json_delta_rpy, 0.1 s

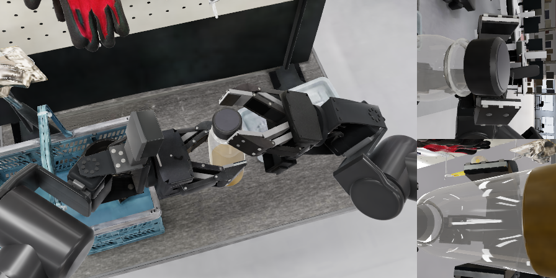R 421 -51 384, 10 88 47, -99 11 1, 56. L 417 -49 288, 8 -97 -24, -100 -8 -1, 54. Camera 149 59 921, 42 -12 -90, -27 -96 0

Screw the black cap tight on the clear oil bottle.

{"right": {"position": {"x": 0.0, "y": 0.2, "z": -0.8}, "rotation": {"roll": 0.0, "pitch": 0.1, "yaw": 3.3}}, "left": {"position": {"x": -0.2, "y": 0.3, "z": -1.0}, "rotation": {"roll": 0.1, "pitch": 0.4, "yaw": -2.4}, "grip": 0.11}}
